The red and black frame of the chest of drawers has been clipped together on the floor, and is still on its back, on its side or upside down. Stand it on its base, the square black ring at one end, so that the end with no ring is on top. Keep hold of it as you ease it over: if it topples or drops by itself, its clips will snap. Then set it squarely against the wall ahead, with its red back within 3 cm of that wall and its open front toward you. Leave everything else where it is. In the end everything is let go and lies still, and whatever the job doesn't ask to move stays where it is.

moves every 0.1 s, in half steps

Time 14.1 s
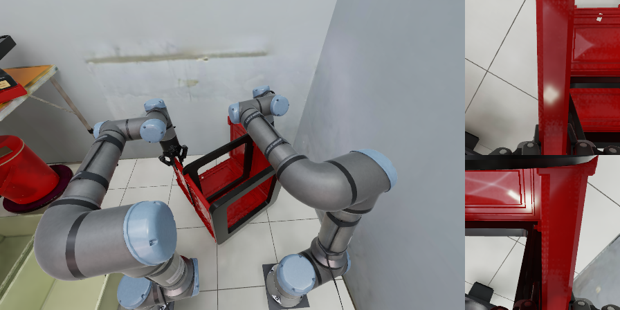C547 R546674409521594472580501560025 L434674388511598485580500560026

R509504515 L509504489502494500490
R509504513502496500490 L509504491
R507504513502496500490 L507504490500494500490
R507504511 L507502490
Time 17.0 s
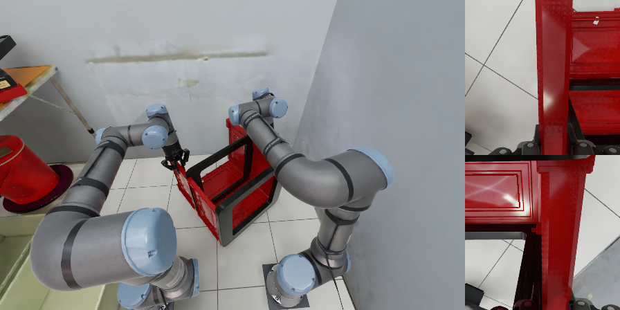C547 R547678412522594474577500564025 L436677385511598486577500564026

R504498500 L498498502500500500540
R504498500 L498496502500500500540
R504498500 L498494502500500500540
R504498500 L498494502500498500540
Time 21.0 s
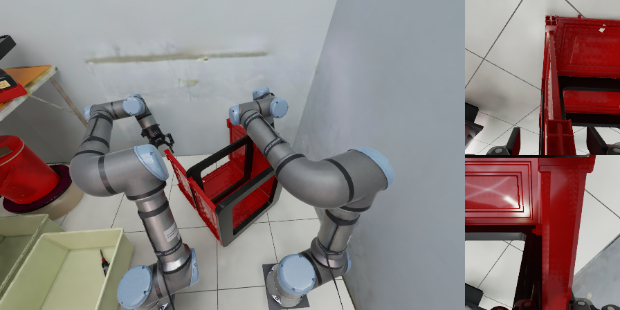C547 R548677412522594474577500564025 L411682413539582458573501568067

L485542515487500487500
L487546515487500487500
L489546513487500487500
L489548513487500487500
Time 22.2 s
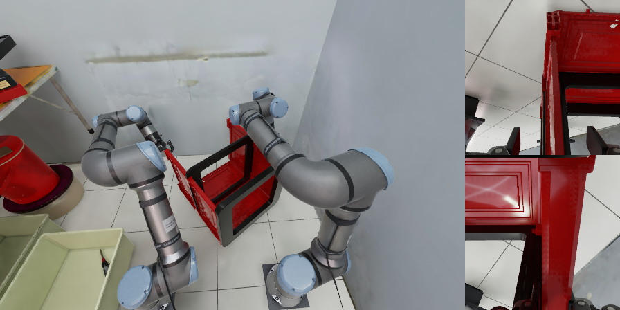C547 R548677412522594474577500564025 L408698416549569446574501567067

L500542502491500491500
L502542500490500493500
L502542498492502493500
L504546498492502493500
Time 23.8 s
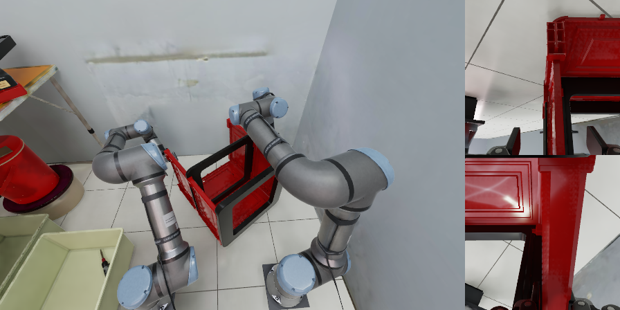C547 R548677412522594474577500564025 L409720415554556437575500566067

L508542495494502496500
L508542495494502496500
L510544495494502496500
L510546495494502496500
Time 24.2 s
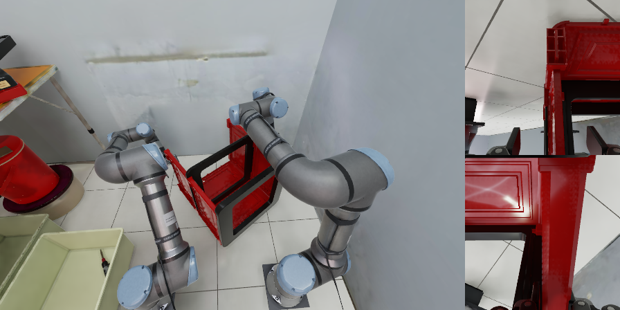C547 R548677412522594474577500564025 L410724415555554436576500565067

L511550493494502496500
L511550493494502496500
L511550493496502496500
L511548493496500496500
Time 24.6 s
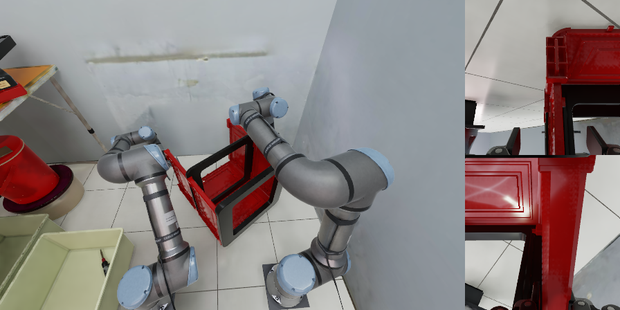C547 R548677412522594474577500564025 L411730414555552434577500564067

L510544495
L513536491496500498482
L515530487496500498482
L517524483498500498482
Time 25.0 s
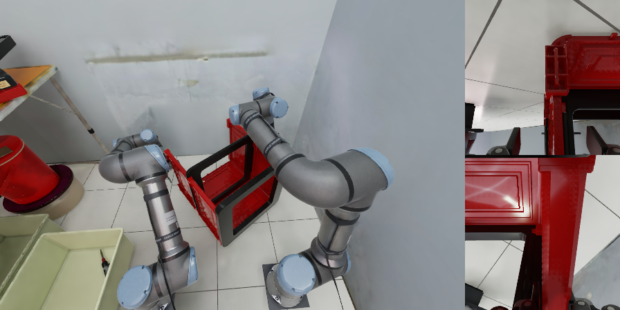C547 R548677412522594474577500564025 L412734413555551434577500564060

L517520481
L517518483
L515512485
L515510487
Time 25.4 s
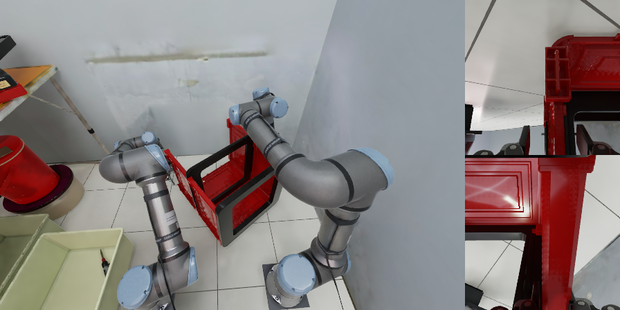C547 R548677412522594474577500564025 L414736411556550434576500564049

L513510487
L513508487
L511508489
L511506491
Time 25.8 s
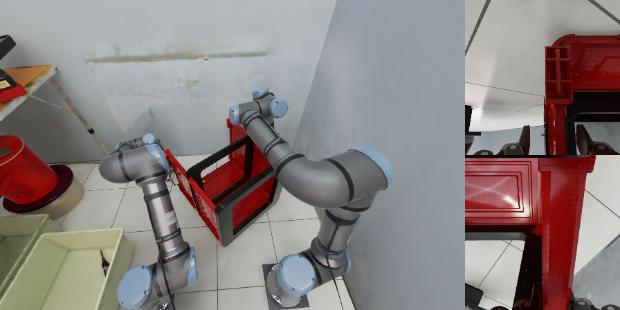C547 R548677412522594474577500564025 L415738409556550434577500564049

L509506491
L509506493
L509504493
L509504493
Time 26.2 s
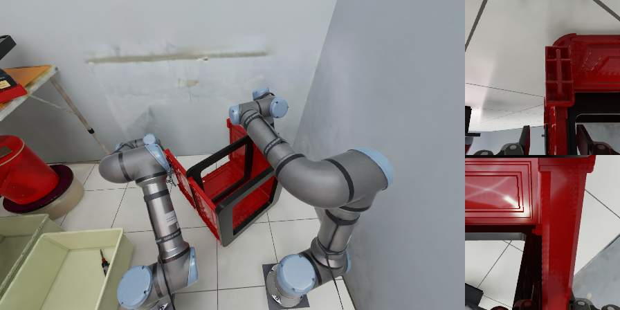C547 R548677412522594474577500564025 L416738408556550434577500564049

L508504495
L506504494
L506504494
L506504494500500500492
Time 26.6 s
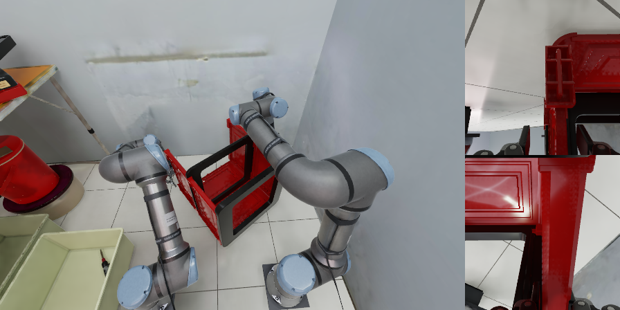C547 R548677412522594474577500564025 L416739408556550434577500564049

L506504494500500500492
L506502496500500500492
L506502496500500500484
L506502496498500500492
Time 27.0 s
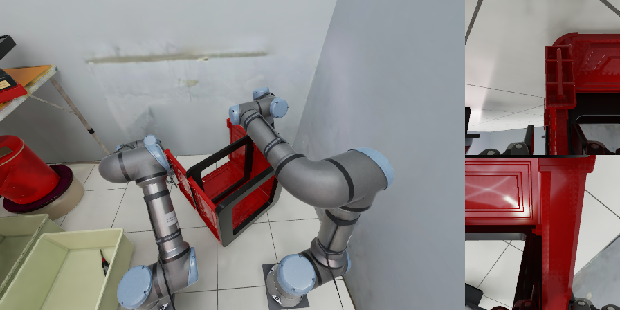C547 R548677412522594474577500564025 L417739407556550434577500564041

L506502494498500500460
L506504494498500500460
L504504494498500500466
L502502496500500500467
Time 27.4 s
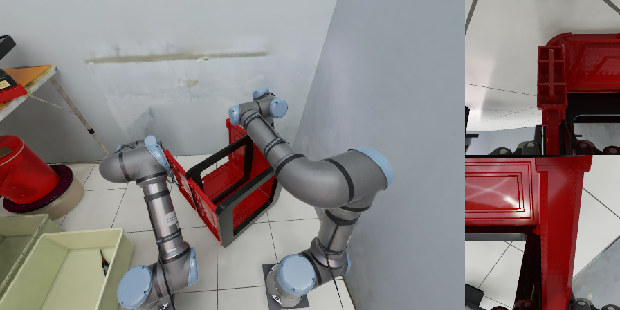C547 R547677412522594474577500564025 L418739407556550434576500564025

L500502496500500500475
L500502496500500500475
L500502498500500500475
hold
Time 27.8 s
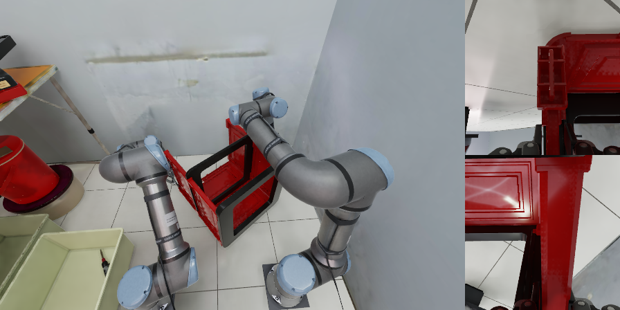C547 R547677412522594474577500564025 L418739407556550434576500564026

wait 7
R506492498 L500490502
R508484495502502502490 L502480506502502502490
R511476493 L501468508504502502490
R513468491506502502490 L503458512506502502490
R513464491508502503490 L501454514506502502490
R513466491508502503490 L501456512506502502490
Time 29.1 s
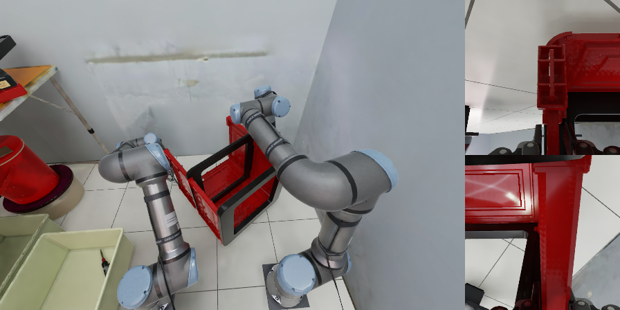C547 R548675411521594475577500564025 L418735408555552434577499564026

R513468491508504503490 L503454514506504504490
R515470491506504504490 L503454514506504504490
R515470489506504504490 L503452514506504504490
R515472489506504504490 L503452514506504504490
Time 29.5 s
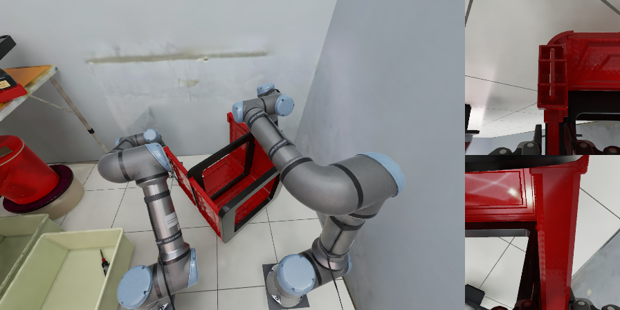C547 R550671410520595477578499563025 L419730410553554435578499563026

R515472489508504505490 L503452514506504504490
R515476491506502504490 L501460512504502504490
R515476491506502504490 L501458512504502504490
R515476491506502504490 L501458512504502504490
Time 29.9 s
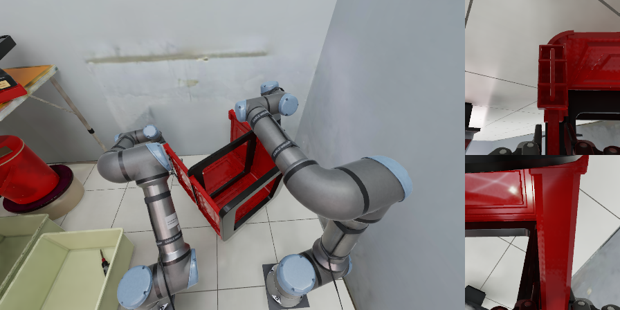C547 R551669409518596479579499562025 L419725412552556436578499562026

R515476491506504504490 L503456512506504506490
R515476491506504504490 L503454512506504506490
R517476489508504507490 L503452514506504506490
R515478491506504504490 L501458512506504504490
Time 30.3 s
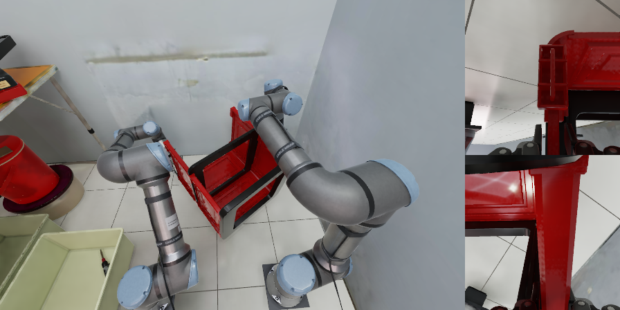C547 R553666408516597481579499561025 L420720413550559436579499561026

R515482491508504507490 L503458514506504506490
R517484489508504507490 L503458514506504506490
R519488487510504507490 L505456516508504507490
R519488487510504507490 L505456518508504507490
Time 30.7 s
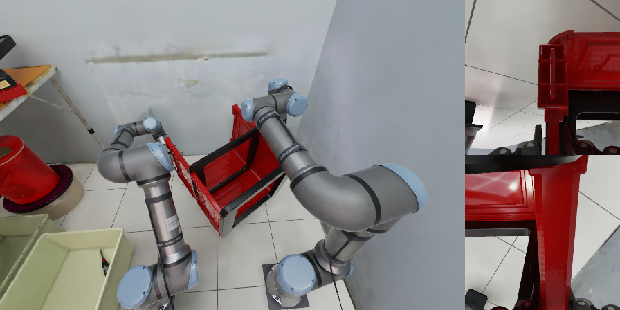C547 R554665407513598483580500560025 L420716415548561437580499560026

R519490485510504507490 L504456520508504507490
R517490489508504507490 L505464516506504506490
R517492487508504507490 L505462516506504506490
R517492485510504507490 L505462514508504507490
